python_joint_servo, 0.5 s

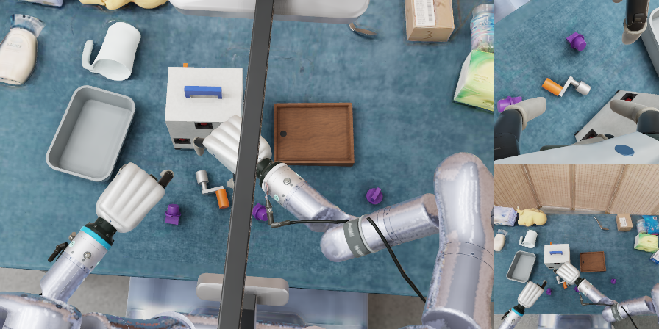R joints 67 -96 10 -99 -50 55 -45, 334 77 136, -12 34 -93, 61 77 20, 69, tips 1 89 127, -10 148 141, -17 88 82, -34 80 76, -54 84 76. L joints -11 -85 3 -100 103 75 63, 284 196 122, 40 -11 -91, 70 -61 38, 60, tips -8 89 134, 6 140 149, 12 80 78, 30 77 73, 48 81 67. Camera 2 -10 1221, 30 3 -95, 9 -100 0
right.servo_j([1.165, -1.677, 0.177, -1.726, -0.870, 0.962, -0.779])
right.gripper.move(0.069)
right.move_thumb(0.001, 0.089, 0.127)
right.move_index(-0.010, 0.148, 0.141)
right.move_middle(-0.017, 0.088, 0.082)
right.move_ring(-0.034, 0.080, 0.076)
right.move_little(-0.054, 0.084, 0.076)
left.servo_j([-0.191, -1.486, 0.047, -1.739, 1.793, 1.301, 1.096])
left.gripper.move(0.060)
left.move_thumb(-0.008, 0.089, 0.134)
left.move_index(0.006, 0.140, 0.149)
left.move_middle(0.012, 0.080, 0.078)
left.move_ring(0.030, 0.077, 0.073)
left.move_little(0.048, 0.081, 0.067)

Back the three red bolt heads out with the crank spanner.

right.servo_j([1.291, -1.555, 0.182, -1.679, -0.953, 0.817, -0.755])
right.gripper.move(0.082)
right.move_thumb(0.001, 0.087, 0.128)
right.move_index(-0.010, 0.151, 0.141)
left.servo_j([-0.291, -1.603, 0.020, -1.726, 1.723, 1.123, 1.368])
left.gripper.move(0.052)
left.move_thumb(-0.008, 0.090, 0.133)
left.move_index(0.006, 0.138, 0.149)
